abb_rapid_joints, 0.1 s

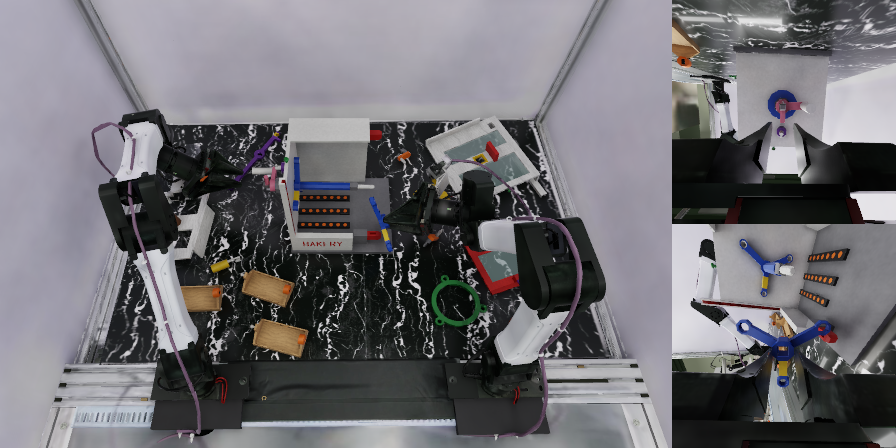R joints 6 99 41 29 -61 48, 326 -104 132, 33 92 -23, 18 -30 -94, 31. L joints 12 136 124 -93 47 -71, 428 260 155, -2 -75 -66, 100 1 -3, 32. Camera -183 11 959, 52 1 -86, 0 -100 -1
T_ROB_R: MoveAbsJ [6.0,99.4,41.1,29.4,-61.3,48.5], vmax, fine, tool0;
T_ROB_R: g_MoveTo 30.7;
T_ROB_L: MoveAbsJ [12.4,136.5,123.6,-92.9,46.5,-71.3], vmax, fine, tool0;
T_ROB_L: g_MoveTo 32.4;

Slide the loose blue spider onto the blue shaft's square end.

T_ROB_R: MoveAbsJ [4.3,105.9,44.2,47.9,-58.9,64.5], vmax, fine, tool0;
T_ROB_R: g_MoveTo 0.0;
T_ROB_L: g_MoveTo 31.9;
